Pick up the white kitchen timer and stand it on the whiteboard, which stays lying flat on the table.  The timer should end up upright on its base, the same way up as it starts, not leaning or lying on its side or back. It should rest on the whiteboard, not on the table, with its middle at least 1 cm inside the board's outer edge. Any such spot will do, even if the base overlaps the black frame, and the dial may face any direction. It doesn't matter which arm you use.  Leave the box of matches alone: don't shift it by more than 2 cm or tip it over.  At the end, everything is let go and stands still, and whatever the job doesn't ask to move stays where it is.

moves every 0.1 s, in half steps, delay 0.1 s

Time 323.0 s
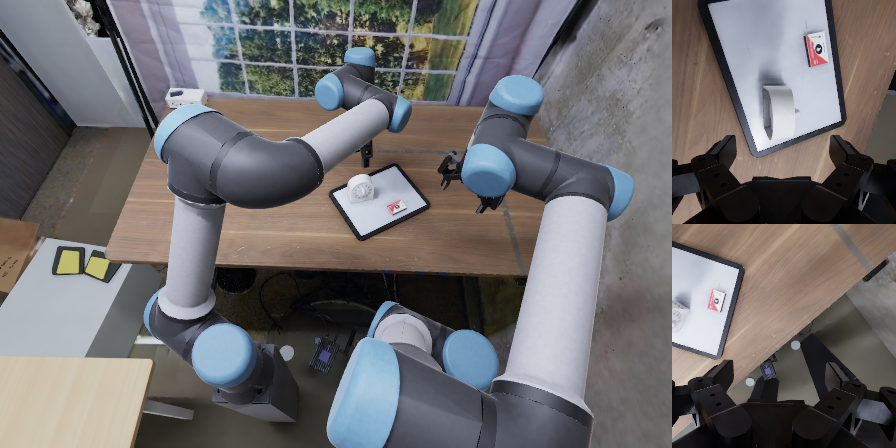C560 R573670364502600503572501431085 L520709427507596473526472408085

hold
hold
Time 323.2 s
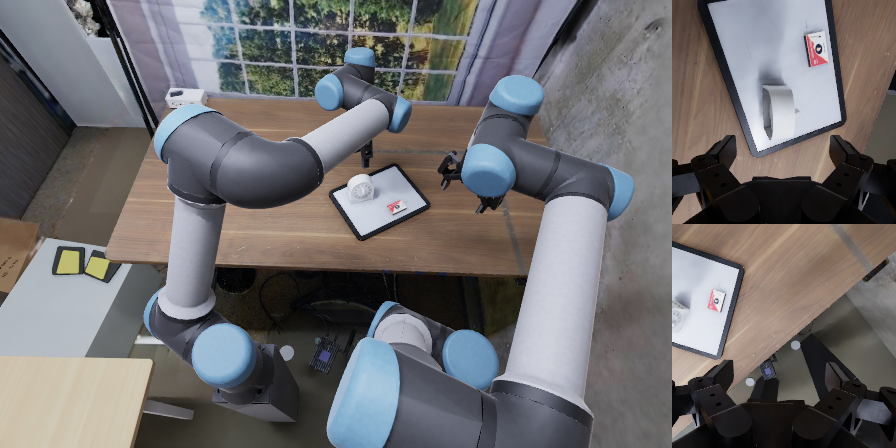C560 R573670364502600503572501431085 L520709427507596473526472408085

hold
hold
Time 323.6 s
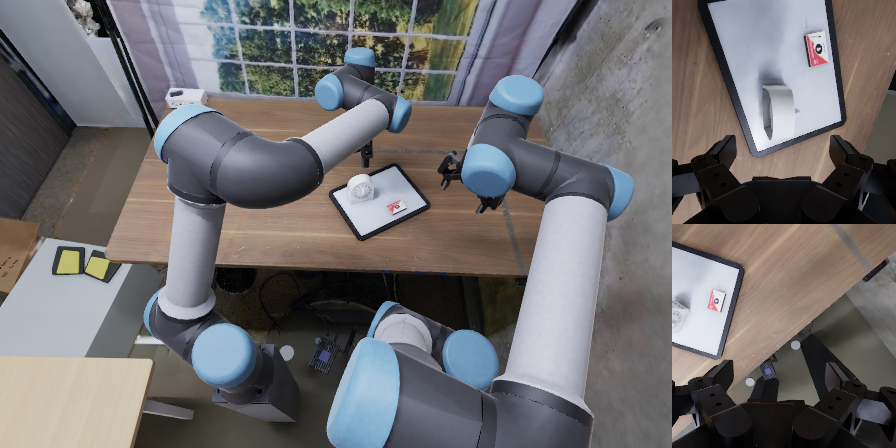C560 R573670364502600503572501431085 L520709427507596473526472408085

hold
hold
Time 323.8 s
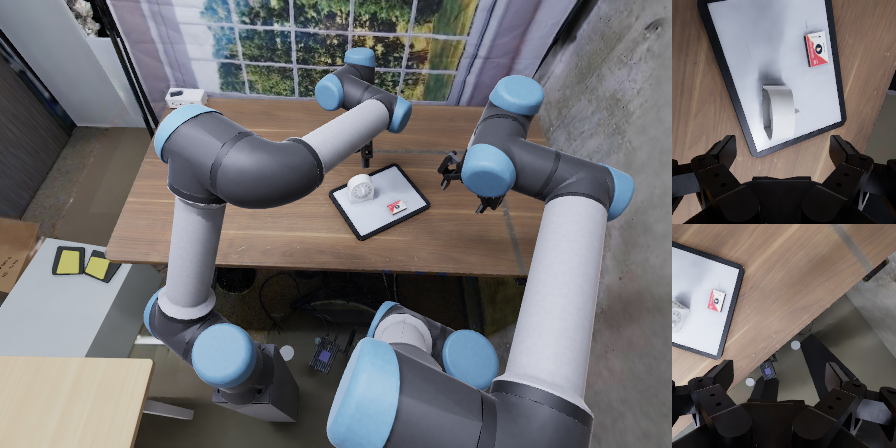C560 R573670364502600503572501431085 L520709427507596472526472408085

done
